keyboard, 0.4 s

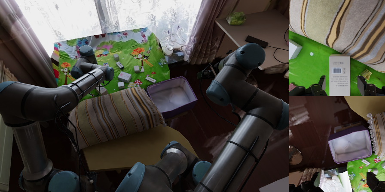R 296 622 527, -2 88 48, -100 1 -6, 88. L -326 963 755, 0 100 0, -71 0 -71, 63. Camera 1179, -1 82 57, 100 1 0

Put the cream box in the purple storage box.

L> a1 r1 x1
